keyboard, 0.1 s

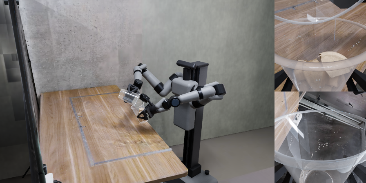R -62 594 1527, -27 3 -96, 36 -92 -13, 75. L 25 711 1520, -78 46 42, 41 -11 90, 76. Base. Camera 827, 0 34 94, 100 0 0

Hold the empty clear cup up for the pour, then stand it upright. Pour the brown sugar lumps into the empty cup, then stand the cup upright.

R> x2 L> x2
